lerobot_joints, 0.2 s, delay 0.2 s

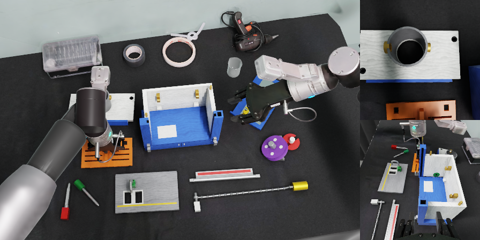R joints 67 43 -71 -63 43 2 70, 508 -125 192, 3 84 -54, 100 -3 0, 36. L joints -65 25 78 -61 -127 57 57, 519 191 18, 16 -1 -99, -9 -100 0, 8. Camera 88 58 1110, 41 -6 -91, -14 -99 0
{"right_j1.pos": 66.6, "right_j2.pos": 43.5, "right_j3.pos": -71.5, "right_j4.pos": -62.8, "right_j5.pos": 42.9, "right_j6.pos": 1.6, "right_j7.pos": 70.0, "right_grip.pos": 51, "left_j1.pos": -65.2, "left_j2.pos": 25.5, "left_j3.pos": 78.1, "left_j4.pos": -61.0, "left_j5.pos": -126.6, "left_j6.pos": 56.6, "left_j7.pos": 57.0, "left_grip.pos": 11}

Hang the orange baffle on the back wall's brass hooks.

{"right_j1.pos": 66.7, "right_j2.pos": 43.6, "right_j3.pos": -71.9, "right_j4.pos": -62.8, "right_j5.pos": 43.3, "right_j6.pos": 1.6, "right_j7.pos": 69.9, "right_grip.pos": 51, "left_j1.pos": -65.2, "left_j2.pos": 25.5, "left_j3.pos": 78.1, "left_j4.pos": -61.0, "left_j5.pos": -126.6, "left_j6.pos": 56.6, "left_j7.pos": 57.0, "left_grip.pos": 0}
